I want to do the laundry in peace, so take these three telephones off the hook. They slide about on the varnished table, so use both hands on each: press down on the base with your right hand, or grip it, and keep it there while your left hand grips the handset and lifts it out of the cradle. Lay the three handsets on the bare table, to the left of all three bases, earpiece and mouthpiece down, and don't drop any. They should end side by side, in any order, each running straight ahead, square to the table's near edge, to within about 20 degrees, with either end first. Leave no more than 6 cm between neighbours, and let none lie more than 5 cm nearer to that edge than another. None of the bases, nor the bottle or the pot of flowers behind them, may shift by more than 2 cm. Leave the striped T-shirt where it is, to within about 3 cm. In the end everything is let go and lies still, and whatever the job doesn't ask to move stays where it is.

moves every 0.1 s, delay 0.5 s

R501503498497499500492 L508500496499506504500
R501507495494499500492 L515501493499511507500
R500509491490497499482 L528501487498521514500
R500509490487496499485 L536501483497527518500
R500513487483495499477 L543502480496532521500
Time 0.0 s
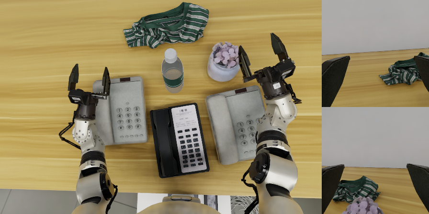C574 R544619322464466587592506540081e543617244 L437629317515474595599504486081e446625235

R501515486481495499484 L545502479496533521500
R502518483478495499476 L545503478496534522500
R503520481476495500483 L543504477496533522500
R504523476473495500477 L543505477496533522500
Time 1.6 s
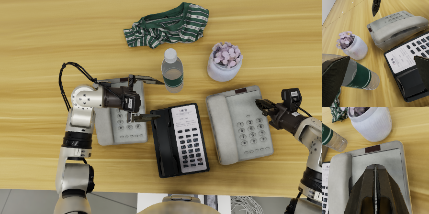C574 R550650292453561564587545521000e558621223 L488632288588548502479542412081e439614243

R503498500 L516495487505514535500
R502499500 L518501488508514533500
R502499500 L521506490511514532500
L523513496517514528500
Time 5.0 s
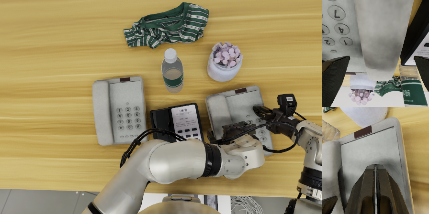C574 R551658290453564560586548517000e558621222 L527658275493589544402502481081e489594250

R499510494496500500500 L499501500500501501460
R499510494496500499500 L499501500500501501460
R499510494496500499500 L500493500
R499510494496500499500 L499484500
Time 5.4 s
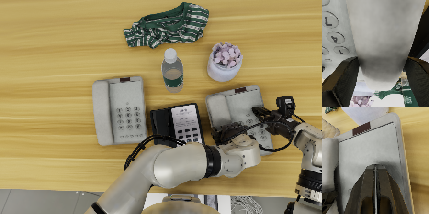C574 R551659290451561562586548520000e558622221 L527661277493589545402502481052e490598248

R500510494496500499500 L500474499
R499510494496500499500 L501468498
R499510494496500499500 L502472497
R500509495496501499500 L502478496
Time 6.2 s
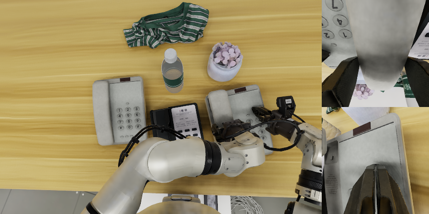C574 R551659290451561562585548521000e558622221 L527653277493588547401501483052e489592251

R500509495496501499500 L500496502
R500509495496501499500 L500497501
R500509495496501499500 L500498501
R500509495497501499500
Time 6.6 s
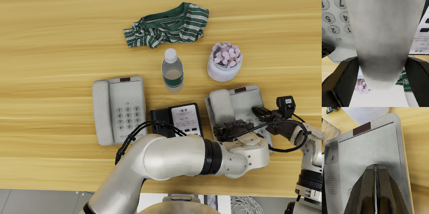C574 R551659290451561562585548521000e558622221 L527649276493589546401501484052e488589252

R500509495497501499500
R500509495497501499500
R500509495496500499500
R500509495496500499500
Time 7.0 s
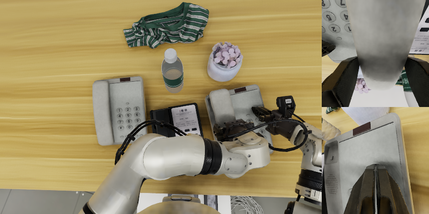C574 R551659290451561562585548521000e558622221 L527649276493589546402501483052e488589252

R500509494496501499500
R500509494496501499500
R500509495496501499500
R499509494496501500500
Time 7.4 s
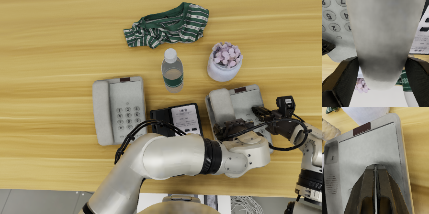C574 R551659290451561562585548521000e558622221 L527649276493589546402501482052e488589252

R500509494496501500500
R500509494496501500500 L490497498
R499509494496500500500 L480495496499501499490
R499499494496501500500 L462491491498503498490
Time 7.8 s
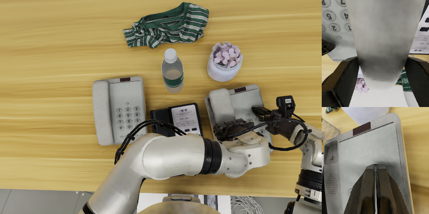C574 R551659290451561562586547521000e558622221 L527649276493589546402501482052e487588253

R499488494496501499500 L450488486497506498490
R487479491497499500500 L439484480496508498490
R476469493501497500500 L434484476495509498490
R454473489503493500500 L430486476494510497490
R438482484502491499500 L430489476494511497490
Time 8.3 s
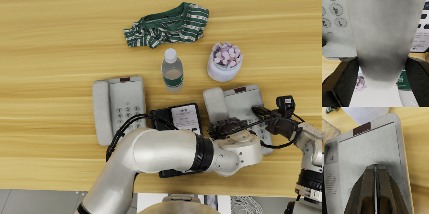C574 R551659290451561562586547521000e558622221 L521647277493589545402502481052e482586255

R428492483502489498500 L428494477493511498490
R424499484502489497500 L430500476492512499490
R432505487502490497500 L430507477491512500490
R441507490502491496500 L431513477491512501490
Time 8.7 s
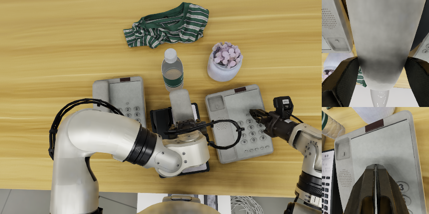C574 R543652286451565558586547520000e554624221 L493640274496591541402504482052e455577258

R457506494502492497500 L429521478489512502490
R467503496502494499500e491501499 L426525481489511502490
R481501498502496500500 L422528482488509503490
R486499498501497502500 L420528483489508503490
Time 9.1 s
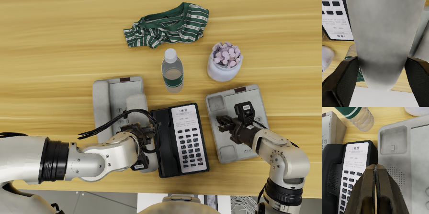C574 R520651282446565553584546529000e544629220 L468637271501593537401506486052e429571246

R491497499 L425529484489506503490
R493497499 L431528486491505503490
R493497499 L453536489493503502490
R493497499 L471543494496502502490
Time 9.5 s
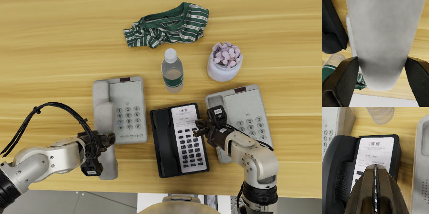C574 R508654280446567550584542535000e537630220 L442642267505595530400507495052e417571225

R494497499 L489543498
R496498500 L495538500e502524516
R498499500e506499501 L498528499e501520509
Re507499501 L500520502
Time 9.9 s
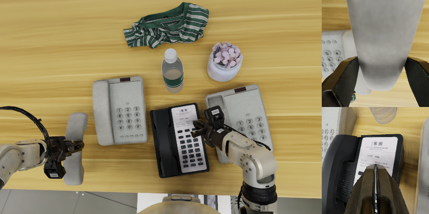C574 R507654280445567550584542536000e537630219 L416653262503598519400503502052e417574225

L500508506
L498506498
L497503495
L498503494
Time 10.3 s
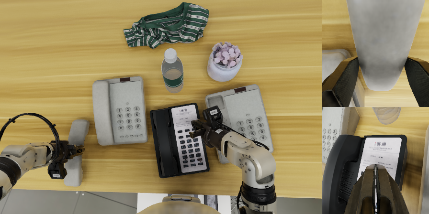C574 R506654280444566550583542537000e537630219 L414667261503599516400503503052e418579232

L499504493
L499504493
L499503495
L499501497
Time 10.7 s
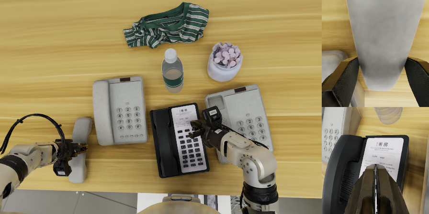C574 R505654280443566550582543537000e539630219 L414669263503598519400503504052e418582233

L499501497
L500501498
hold
hold
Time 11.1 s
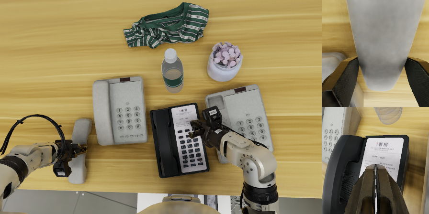C574 R505654280443566550582543537000e539630219 L414670263503598518400503503052e418582233

hold
L500500499500500500514
L500500499500500500513
L500500499500500499510
